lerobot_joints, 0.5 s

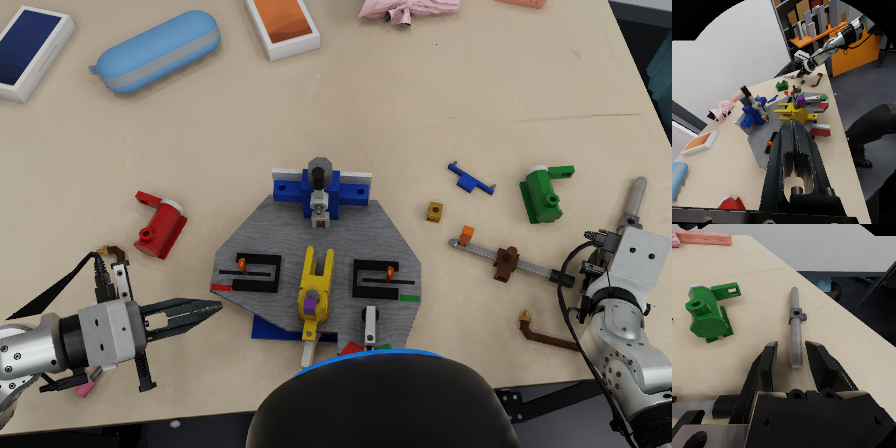R joints 3 -54 3 -1 64 12 -34, 294 -375 29, 74 -49 -46, -52 -85 8, 32. L joints -88 91 -129 -1 -67 -67 -40, 230 124 175, 22 -96 -19, -91 -14 -38, 0. Camera 37 23 696, 46 -5 -89, -11 -99 0
{"right_j1.pos": 2.9, "right_j2.pos": -54.1, "right_j3.pos": 3.4, "right_j4.pos": -1.3, "right_j5.pos": 64.2, "right_j6.pos": 12.2, "right_j7.pos": -34.4, "right_grip.pos": 40, "left_j1.pos": -88.4, "left_j2.pos": 91.5, "left_j3.pos": -129.2, "left_j4.pos": -0.7, "left_j5.pos": -67.1, "left_j6.pos": -66.8, "left_j7.pos": -40.5, "left_grip.pos": 0}

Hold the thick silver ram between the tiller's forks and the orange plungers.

{"right_j1.pos": 1.0, "right_j2.pos": -54.2, "right_j3.pos": 0.4, "right_j4.pos": 1.9, "right_j5.pos": 70.2, "right_j6.pos": 15.0, "right_j7.pos": -33.8, "right_grip.pos": 40, "left_j1.pos": -88.4, "left_j2.pos": 91.5, "left_j3.pos": -129.2, "left_j4.pos": -0.7, "left_j5.pos": -67.1, "left_j6.pos": -66.8, "left_j7.pos": -40.5, "left_grip.pos": 0}
